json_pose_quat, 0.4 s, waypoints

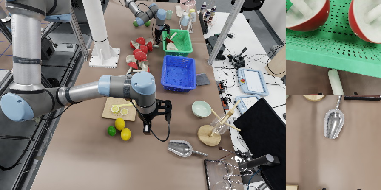R 434 -835 332, 10 -6 -99, -1 -100 5, 52. L 484 169 77, -5 14 -99, 18 -97 -14, 52. Camera 420 -1130 1011, -3 57 -82, 100 6 1
{"right": {"position": [0.434, -0.835, 0.332], "rotation": [0.028, 0.998, -0.006, 0.048], "gripper": 0.052}, "left": {"position": [0.484, 0.169, 0.077], "rotation": [0.070, -0.993, -0.092, 0.021], "gripper": 0.052}}

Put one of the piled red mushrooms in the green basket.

{"right": {"rotation": [0.027, 0.998, -0.006, 0.048]}, "left": {"position": [0.481, 0.175, 0.027], "rotation": [0.081, -0.992, -0.087, 0.031]}}
